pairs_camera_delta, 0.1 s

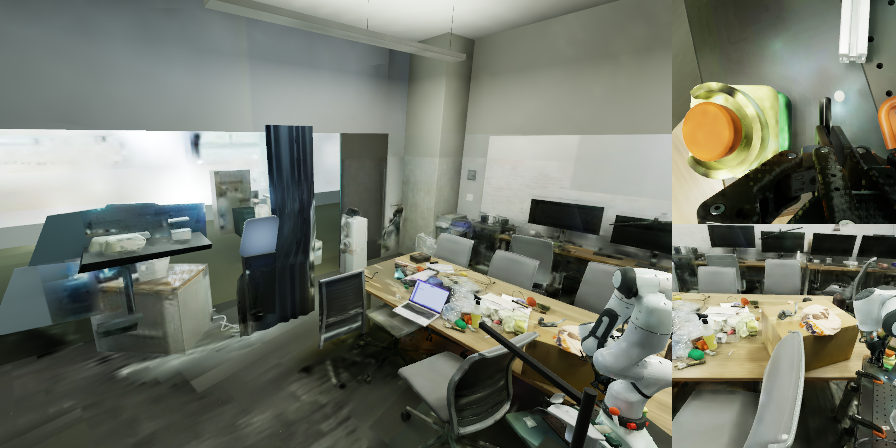R 1275 811 1453, 20 96 -19, -96 23 18, 8. Camera 1215, 0 -97 -26

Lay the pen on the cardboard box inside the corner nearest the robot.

position x=+11 y=-59 z=+2 rotation rx=+0.6 ry=+0.8 rz=+0.0 grip=-8
